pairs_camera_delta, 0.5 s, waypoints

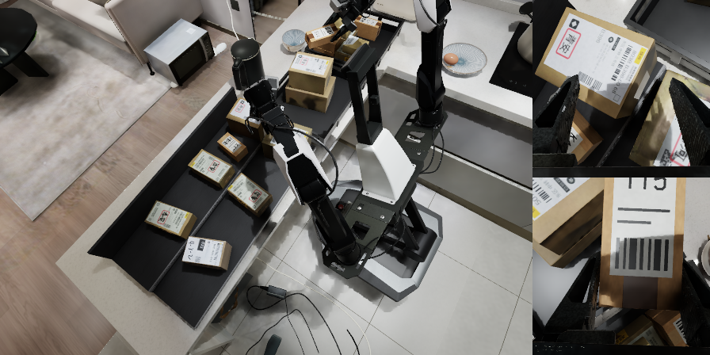R 243 -545 1001, -61 46 64, -37 -89 27, 50. L -9 -235 899, -14 -36 92, 98 8 18, 67. Camera 929, -11 -42 -90

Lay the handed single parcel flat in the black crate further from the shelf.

R: position x=+127 y=-111 z=+84 rotation rx=-1.6 ry=+15.9 rz=+25.6 grip=-43 | L: position x=-73 y=+68 z=+19 rotation rx=-1.8 ry=-2.3 rz=-31.8 grip=+5
